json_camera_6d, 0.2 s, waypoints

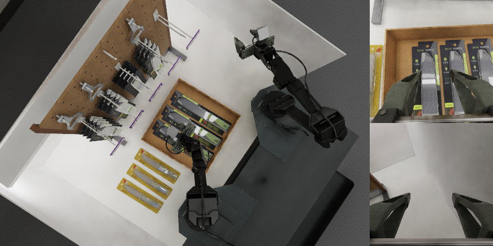R 247 -362 1184, -41 -69 60, 89 -44 11, 68. L -50 45 1341, -48 -28 83, 55 -84 3, 53. Camera 1436, 0 -5 -100
{"right": {"position": [0.247, -0.362, 1.184], "rotation": [-0.182, -0.578, -0.795, 0.892, -0.438, 0.115], "gripper": 0.068}, "left": {"position": [-0.050, 0.045, 1.341], "rotation": [-0.687, -0.471, -0.554, 0.547, -0.836, 0.032], "gripper": 0.053}}

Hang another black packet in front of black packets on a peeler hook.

{"right": {"position": [0.247, -0.361, 1.184], "rotation": [-0.180, -0.579, -0.795, 0.892, -0.438, 0.116], "gripper": 0.069}, "left": {"position": [-0.047, 0.063, 1.364], "rotation": [-0.710, -0.486, -0.509, 0.539, -0.841, 0.051], "gripper": 0.054}}
